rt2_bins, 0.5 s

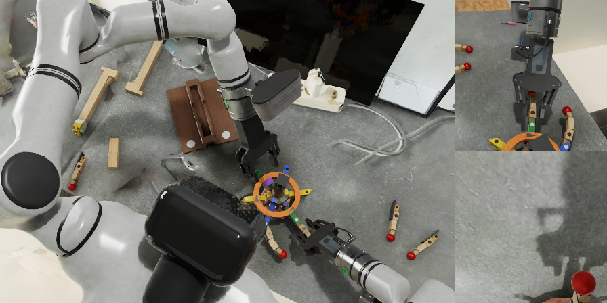R 260 -114 71, 26 65 -72, -93 36 -1, 26. L 285 21 223, -25 -49 -84, -94 32 10, 47. Camera 2 -65 1013, 32 19 -93, 51 -86 0

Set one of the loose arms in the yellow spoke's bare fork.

0 128 128 128 128 128 128 152 133 108 133 164 108 181 69
